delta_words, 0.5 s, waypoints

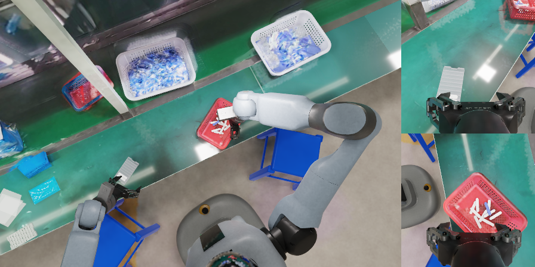R 124 1182 299, -12 99 -2, -22 -1 98, 103. L -318 1253 58, 26 87 42, 89 -5 -44, 103. Camera 1303, 0 98 22, 100 0 0

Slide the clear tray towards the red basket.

R right 6 down 2 away 3 ccw 1 tipright 1 L left 57 up 6 away 20 tipnear 7 cw 6 tipleft 7
